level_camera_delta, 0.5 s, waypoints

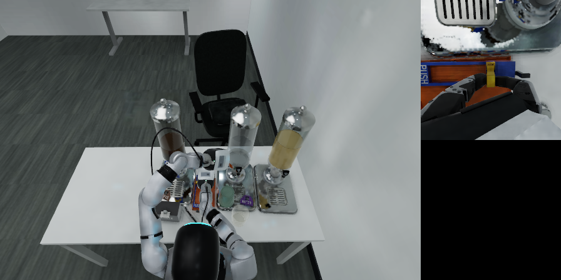R -57 1035 586, -24 95 21, 9 -20 98, 11, tips 11 118 166, 7 150 173, -1 112 104, -22 117 102, -41 127 102. L -2 781 531, -39 84 39, 92 32 23, 61, tips 13 97 166, 19 179 178, 17 112 102, 38 117 97, 57 126 94. Camera 1108, 0 76 65, 100 0 0

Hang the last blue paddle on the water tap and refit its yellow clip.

R513433503534490507489t500500500 L497508499489495488507i500500500l500500500
